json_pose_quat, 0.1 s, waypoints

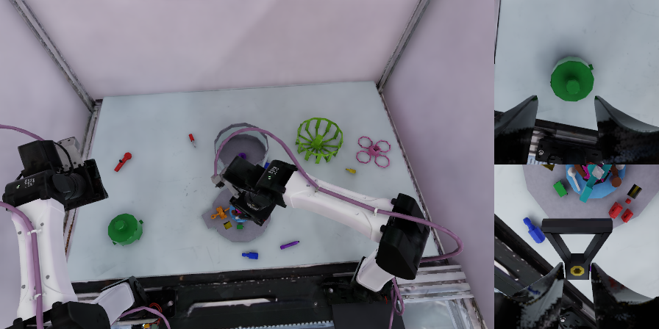R 191 -33 137, 16 23 -96, 80 -60 -1, 24. L 247 390 212, 49 12 -86, 25 -97 1, 55. Camera -91 5 923, 49 -2 -87, -7 -100 -1
{"right": {"position": [0.191, -0.033, 0.137], "rotation": [0.069, -0.887, -0.440, -0.124], "gripper": 0.024}, "left": {"position": [0.247, 0.390, 0.212], "rotation": [0.027, -0.957, -0.125, -0.260], "gripper": 0.055}}

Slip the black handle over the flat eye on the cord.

{"right": {"position": [0.200, 0.025, 0.130], "rotation": [0.087, -0.785, -0.603, -0.110], "gripper": 0.011}, "left": {"position": [0.246, 0.390, 0.212], "rotation": [0.027, -0.957, -0.126, -0.260], "gripper": 0.056}}
